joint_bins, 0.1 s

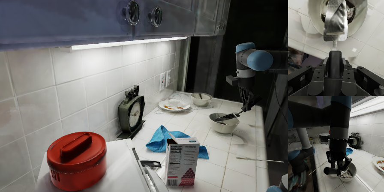R joints -260 -86 100 -103 -103 -89, 488 165 149, 4 -23 -97, 99 16 0, 26. Camera -467 455 500, 91 23 -34, 25 -97 2

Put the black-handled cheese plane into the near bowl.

128 129 130 126 128 128 1
